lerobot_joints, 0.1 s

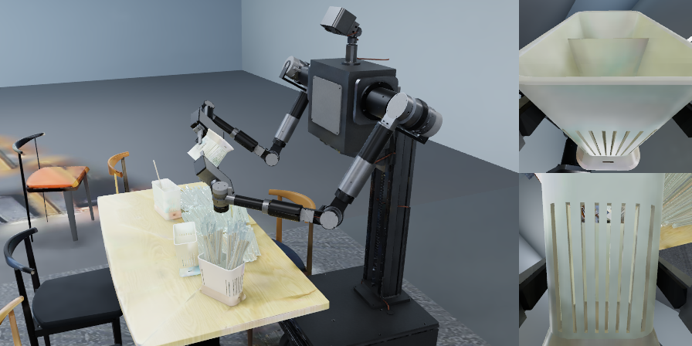R joints 119 -89 -67 -98 67 109 70, 478 -209 326, 28 89 -35, -68 -6 -73, 66. L joints -118 -96 128 -69 -114 59 -39, 492 -124 306, -14 -97 22, 68 7 73, 72. Camera 967 1666 927, -33 -88 -34, -94 35 0
{"right_j1.pos": 118.9, "right_j2.pos": -88.9, "right_j3.pos": -67.3, "right_j4.pos": -97.9, "right_j5.pos": 66.6, "right_j6.pos": 109.5, "right_j7.pos": 69.9, "right_grip.pos": 81, "left_j1.pos": -117.5, "left_j2.pos": -96.4, "left_j3.pos": 128.2, "left_j4.pos": -68.7, "left_j5.pos": -114.3, "left_j6.pos": 59.4, "left_j7.pos": -39.5, "left_grip.pos": 87}

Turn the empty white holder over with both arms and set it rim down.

{"right_j1.pos": 123.0, "right_j2.pos": -88.5, "right_j3.pos": -68.1, "right_j4.pos": -95.4, "right_j5.pos": 64.8, "right_j6.pos": 113.7, "right_j7.pos": 78.7, "right_grip.pos": 74, "left_j1.pos": -115.6, "left_j2.pos": -96.0, "left_j3.pos": 128.6, "left_j4.pos": -69.9, "left_j5.pos": -116.3, "left_j6.pos": 57.2, "left_j7.pos": -46.1, "left_grip.pos": 80}
